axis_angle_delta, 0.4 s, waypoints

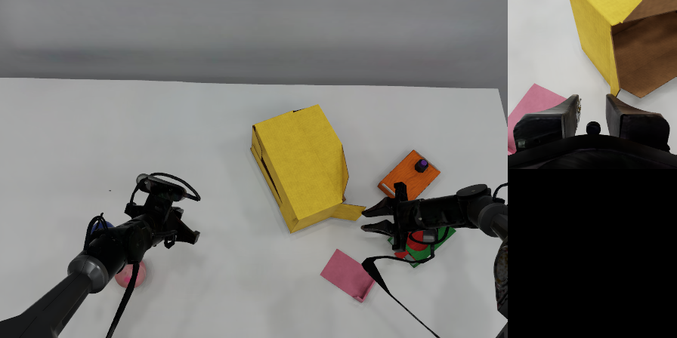R 355 -205 100, 8 72 -69, 99 -13 -2, 25. L 337 191 173, 52 -24 -82, 40 92 -1, 0. Camera 37 43 1065, 41 0 -91, 2 -100 1

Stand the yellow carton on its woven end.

right position: 2.2 -1.0 1.4; rotation: -0.40 -0.79 -0.47 5.6; gripper: 2.5
left position: 0.0 0.0 0.0
